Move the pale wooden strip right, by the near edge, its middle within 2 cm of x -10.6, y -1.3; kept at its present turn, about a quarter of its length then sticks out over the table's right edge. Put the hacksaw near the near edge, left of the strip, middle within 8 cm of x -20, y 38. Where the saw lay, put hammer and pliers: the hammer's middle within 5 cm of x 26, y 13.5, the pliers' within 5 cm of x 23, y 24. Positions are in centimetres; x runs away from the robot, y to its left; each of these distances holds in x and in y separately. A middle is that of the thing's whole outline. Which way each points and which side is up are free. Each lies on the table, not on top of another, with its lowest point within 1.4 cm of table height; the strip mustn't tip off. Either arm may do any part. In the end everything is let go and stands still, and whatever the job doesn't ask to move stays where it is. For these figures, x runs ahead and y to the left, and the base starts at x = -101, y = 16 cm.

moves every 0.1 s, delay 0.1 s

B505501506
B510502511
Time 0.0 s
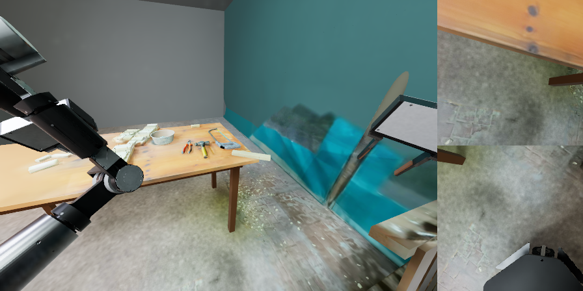C527 R611557331498595530573522435074e658553324 L392557355499582558583468546074e432567329 E500526

B515502514
B518503517
B519504519
B520504520
B520504520
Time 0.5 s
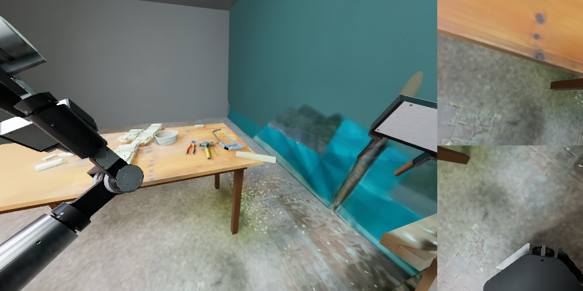C527 R609557331498595530573522435074e657553323 L391557357499582558583468546074e431567330 E500526

B520504520
B520504520
B520504520
B520504520
B520504520
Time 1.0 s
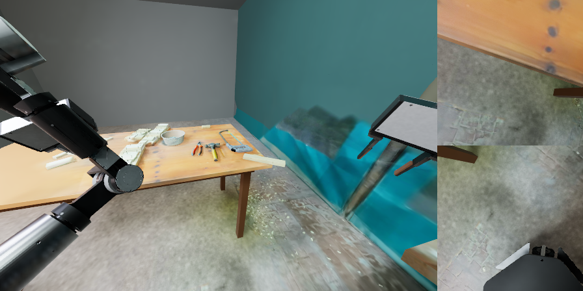C527 R614556330498595530573522436074e661552322 L395556354499582558583468546074e435566327 E500526

B520504520
B520505520
B520505520
B519505520
B519504520
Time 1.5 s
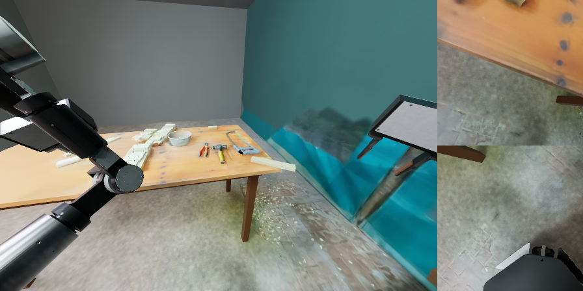C526 R610555334498595530573522435074e657551325 L391555360499582558583468546074e432564332 E500526

B519504520
B520504520
B520504520
B520504520
B520504520
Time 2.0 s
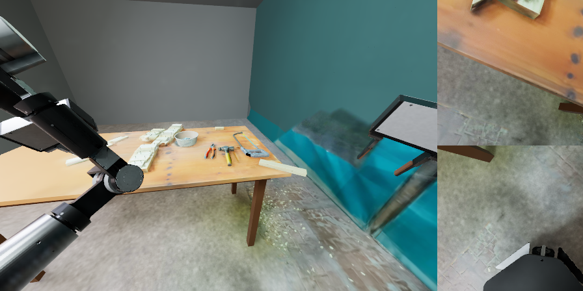C527 R610557331497595530573522436074e658553323 L392557354499582558583468546074e432567328 E500526

B520504520
B520504520
B520504520
B520504520
B520504520
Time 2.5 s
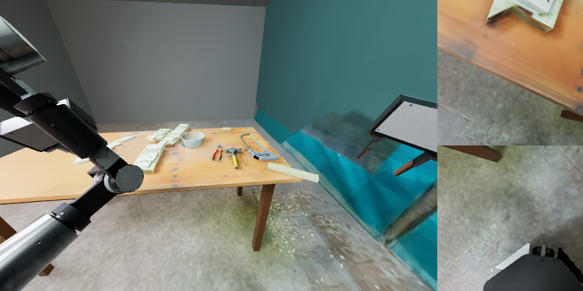C527 R610557332498595530573522435074e658553324 L391557357499582558583468546074e432567330 E500526

B520504520
B520504520
B520504520
B520504520
B520504520
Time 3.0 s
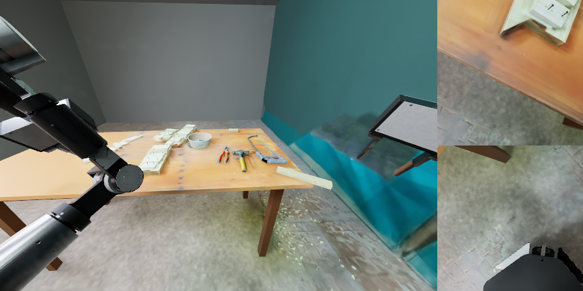C526 R611555334498595530573522435074e658551325 L392555359499582558583468546074e432565332 E500526

B520504520
B520504520
B520504520
B520504520
B520504520
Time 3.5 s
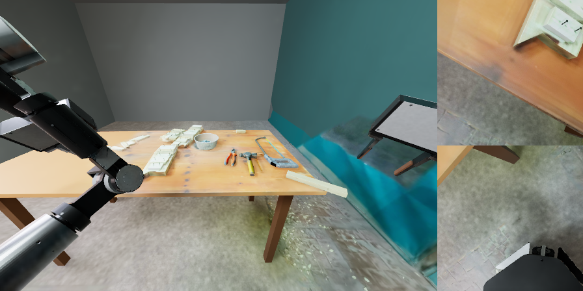C527 R610556334498595530573522436074e658553326 L392557357499582558583468546074e432566331 E500526

B520504520
B520504520
B520504520
B520504519
B520503520
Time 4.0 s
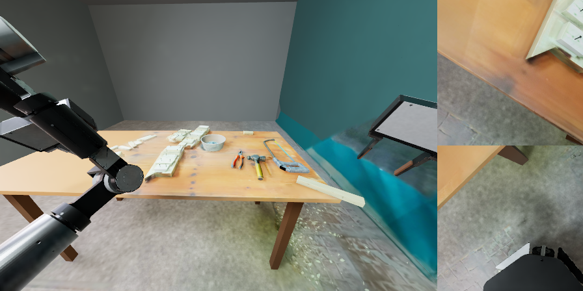C527 R608558333497595530573522436074e656554325 L390558357499582558583468546074e430567330 E500526

B520503519
B520503520
B520504520
B520504520
B520504520
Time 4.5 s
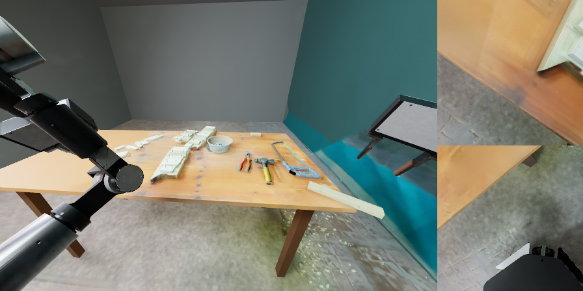C526 R612554335498595530573522436074e660550327 L393554358499582558583468546074e434564332 E500526

B520504520
B520504520
B520504520
B520504520
B520504520
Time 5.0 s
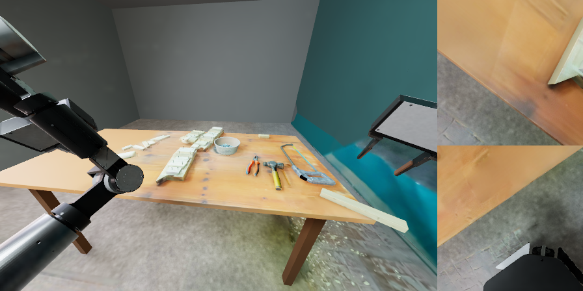C527 R609557333498595530573522435074e656553325 L390557359499582558583468546074e430566332 E500526

B520503520
B520503520
B520503520
B520504520
B520504520
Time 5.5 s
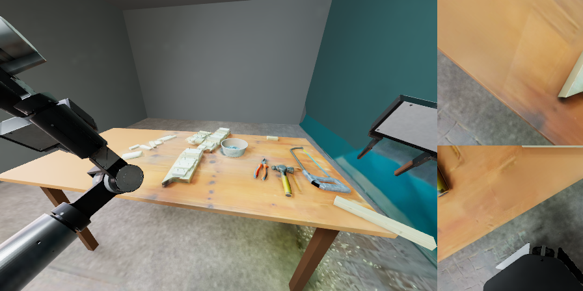C527 R610559333497595530574522436074e657555325 L391559356498582558583468547074e431568329 E500526

B520504520
B521504520
B516503515
B511502510
B506501505
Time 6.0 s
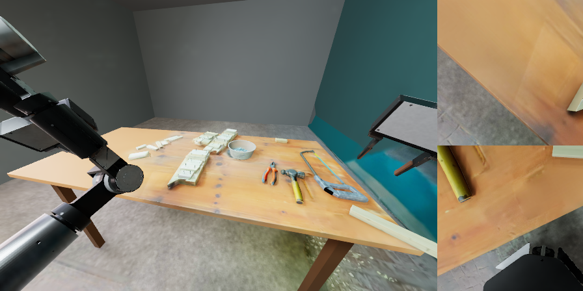C526 R608557330498595530572522435074e656553321 L390557357500582558583468545074e430566329 E500526

hold
hold
hold
hold
E332558
E332558
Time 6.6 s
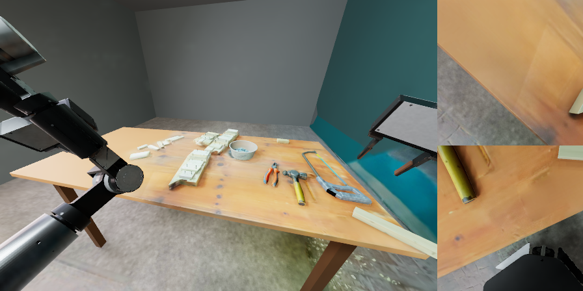C527 R610558335497595530573522436074e657554327 L391558358499582558583468546074e431568332 E493529

E377522
E446502
E488501
hold
hold
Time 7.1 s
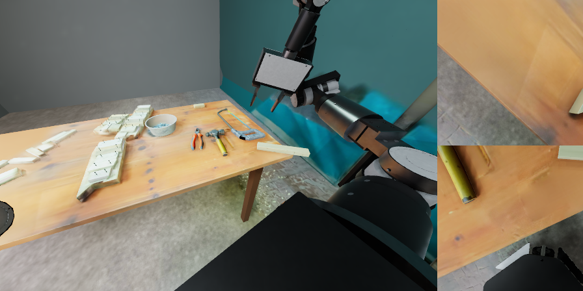C539 R539553373482595524597522486074e585549392 L343554273467582548544468584074e392563272 E466538

Re514494500
Re527487499
Re530485497
Re533482496
Re537480494
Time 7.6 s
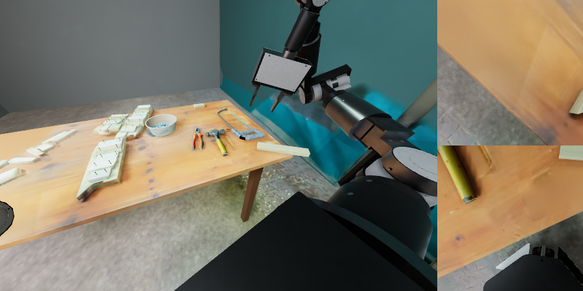C539 R539553373482595524597522487074e593544391 L343554273467582548544468584074e392563272 E466538

Re539478492
Re540476490
Re542474487
Re541473485
Re539473483
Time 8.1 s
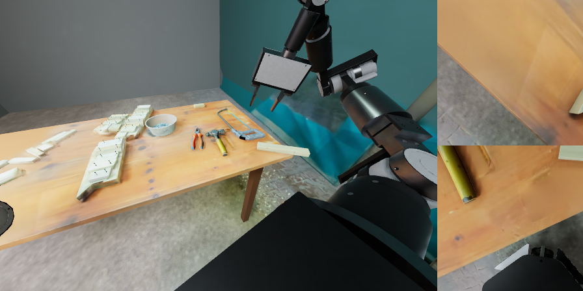C539 R539553373482595524597522487074e606536388 L343554273467582548544468584074e392563272 E466538

R501501501e532478485
R501501501
hold
hold
hold
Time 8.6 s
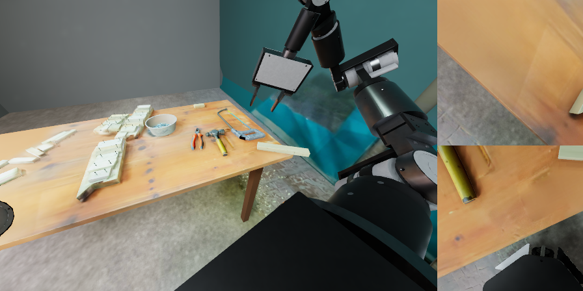C539 R539553373482595524597522487074e613531385 L343554273467582548544468584074e392563272 E466538

hold
hold
hold
R509510502498494499493
R517519504496488499493
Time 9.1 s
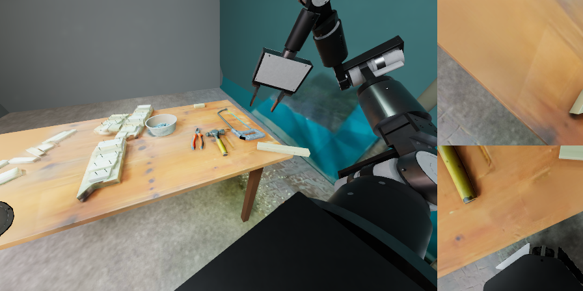C539 R540555373481596522597521491070e617532384 L343554272467582548544468584074e392563272 E466538

R523526506493481498500
R526531507491475496500
R526530506491474494500
R524528505491473493500
R524527505491472492500
